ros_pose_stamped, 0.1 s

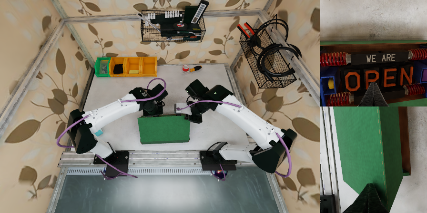R 169 -119 200, 2 34 -94, 100 -6 0, 0. L 219 40 163, 20 -17 -96, 2 -98 18, 0. Camera -114 -4 840, 49 3 -87, 0 -100 -4
right_pose: {position: {x: 0.1687, y: -0.1192, z: 0.2004}, orientation: {x: -0.717, y: -0.675, z: -0.124, w: 0.119}}
right_gripper: {position: 0.0000}
left_pose: {position: {x: 0.2187, y: 0.0397, z: 0.1627}, orientation: {x: 0.991, y: 0.021, z: 0.098, w: 0.089}}
left_gripper: {position: 0.0000}

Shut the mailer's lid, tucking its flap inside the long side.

right_pose: {position: {x: 0.1853, y: -0.1162, z: 0.1872}, orientation: {x: -0.716, y: -0.676, z: -0.123, w: 0.120}}
left_pose: {position: {x: 0.2321, y: 0.0441, z: 0.1415}, orientation: {x: 0.996, y: 0.013, z: 0.014, w: 0.087}}
